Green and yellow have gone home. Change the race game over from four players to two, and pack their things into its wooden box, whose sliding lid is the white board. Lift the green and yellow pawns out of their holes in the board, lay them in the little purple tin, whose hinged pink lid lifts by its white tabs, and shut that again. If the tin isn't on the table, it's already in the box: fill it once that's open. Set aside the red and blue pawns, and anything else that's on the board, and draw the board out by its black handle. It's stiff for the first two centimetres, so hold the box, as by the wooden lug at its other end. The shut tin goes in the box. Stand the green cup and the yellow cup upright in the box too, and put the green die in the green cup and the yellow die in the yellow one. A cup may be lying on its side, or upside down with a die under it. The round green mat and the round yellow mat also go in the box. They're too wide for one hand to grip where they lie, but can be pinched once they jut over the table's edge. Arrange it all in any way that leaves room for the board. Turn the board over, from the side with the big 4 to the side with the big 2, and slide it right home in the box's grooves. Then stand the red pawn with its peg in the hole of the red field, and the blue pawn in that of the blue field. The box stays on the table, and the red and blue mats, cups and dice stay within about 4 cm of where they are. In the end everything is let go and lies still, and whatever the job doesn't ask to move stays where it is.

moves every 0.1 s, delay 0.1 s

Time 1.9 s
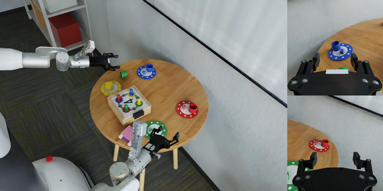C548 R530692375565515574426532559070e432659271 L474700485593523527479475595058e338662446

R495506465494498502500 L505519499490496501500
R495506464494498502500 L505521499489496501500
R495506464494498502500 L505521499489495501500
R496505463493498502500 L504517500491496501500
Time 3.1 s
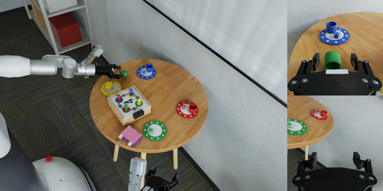C548 R525697338557536574419537545070e430635248 L477715484589535529469500595058e346666440

R499502492
R499502492499500501500
R499502491
R500501491498499500500
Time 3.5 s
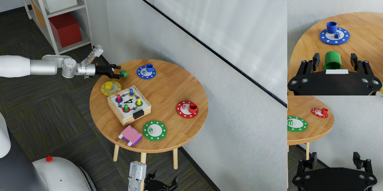C548 R525698335557537574418537544070e430633247 L477715484589535529469499595058e346666440

R499502491
R499502491498500501500
R499502494
R500501497
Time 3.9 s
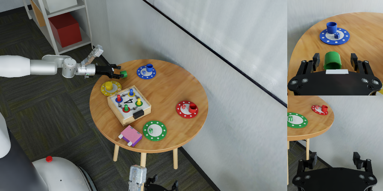C548 R525698331556539573418538543070e430631246 L477715484589535529469499595058e346666440

R499500499
hold
hold
hold
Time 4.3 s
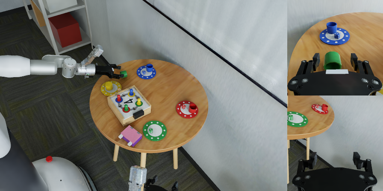C548 R524698331556539573418537543070e430630246 L477715484589535529469499595058e346666440

hold
L502502501499500503500
L503505502497500507500
L507505503497500509500
L508505503497500509500
L507504502497500507500
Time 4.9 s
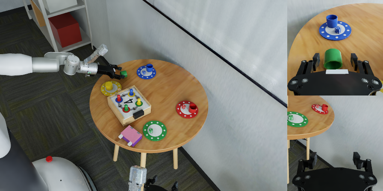C548 R524698331556539573418537543070e430630246 L478718485585545528469500595058e349665441

L505505501499500503500
L504506501
L503509500
L504508500
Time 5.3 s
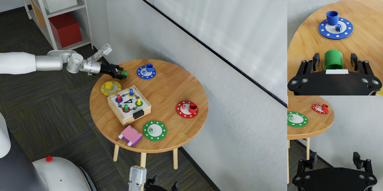C548 R524698331556539573418537543070e430630246 L480720486583549528468500595058e352664442

L504508500
L502505500
L501502500499500501466
L501501499499500501466
